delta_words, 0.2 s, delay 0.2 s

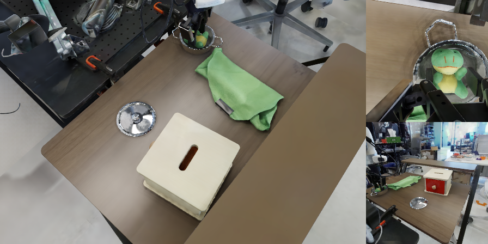R 40 600 570, 0 100 0, 51 0 86, 49. Camera 629, 0 89 45, 100 0 0

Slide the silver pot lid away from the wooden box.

R left 15 up 67 near 20 tipnear 1 tipright 1 close 1
